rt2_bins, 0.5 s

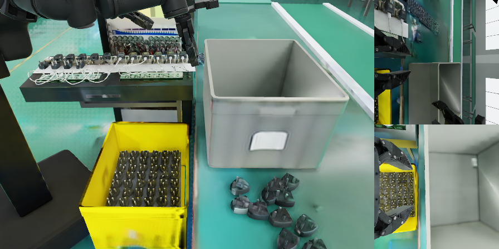R 414 -590 291, 20 -21 -96, -71 -70 0, 87. L 455 -275 351, 60 -62 -50, -72 -70 0, 40. Camera -255 -1231 687, 56 58 -59, 72 -70 0

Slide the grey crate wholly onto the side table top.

0 123 133 141 128 128 128 52 128 128 128 128 128 128 159
